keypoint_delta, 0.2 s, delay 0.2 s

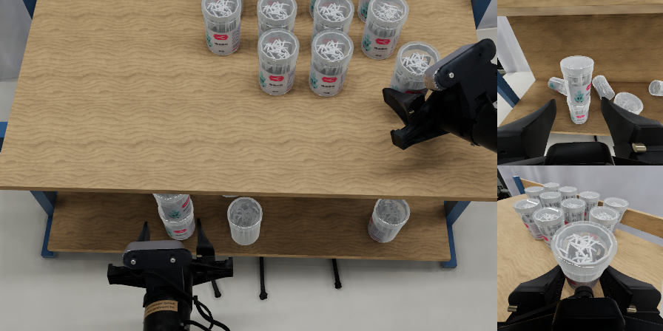R 204 659 450, -50 50 71, 82 0 58, 47. L -106 817 315, -6 34 94, 100 0 6, 64. Camera 989, 0 89 46, 100 0 0

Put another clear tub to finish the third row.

R481513529535499526463499475 L502512542497501502489501497
